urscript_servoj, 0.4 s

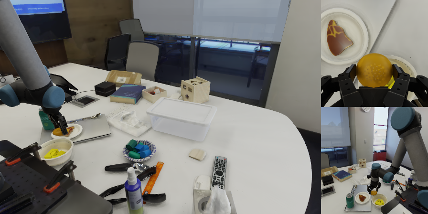R joints -170 -60 137 -172 -92 20, 391 198 114, 9 -1 -100, -18 -98 0, 65. Camera -69 -619 641, 76 46 -46, 51 -86 -2
servoj([-2.9668, -1.0554, 2.3946, -2.9943, -1.5974, 0.3518])
rq_move(59)

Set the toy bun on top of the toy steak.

servoj([-2.7901, -0.7869, 2.1269, -3.1244, -1.6684, 0.4104])
rq_move(180)
